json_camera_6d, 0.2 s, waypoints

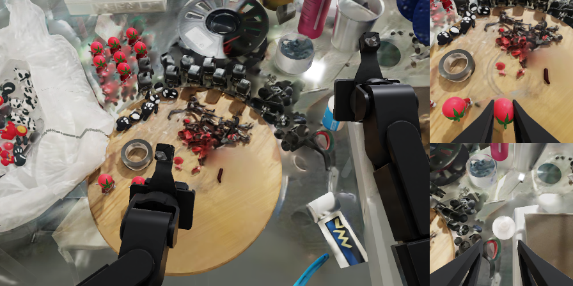R 240 -82 834, -3 -17 99, 100 -2 2, 41. L -76 76 823, 9 -28 95, 99 12 -6, 21. Camera 820, 0 -50 -86
{"right": {"position": [0.240, -0.082, 0.834], "rotation": [-0.018, -0.985, -0.170, 1.000, -0.023, 0.022], "gripper": 0.041}, "left": {"position": [-0.076, 0.076, 0.823], "rotation": [0.099, -0.952, -0.291, 0.991, 0.121, -0.060], "gripper": 0.021}}

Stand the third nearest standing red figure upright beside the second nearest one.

{"right": {"position": [0.240, -0.082, 0.834], "rotation": [-0.018, -0.985, -0.169, 0.999, -0.022, 0.023], "gripper": 0.042}, "left": {"position": [-0.077, 0.085, 0.827], "rotation": [0.096, -0.957, -0.274, 0.991, 0.117, -0.062], "gripper": 0.000}}
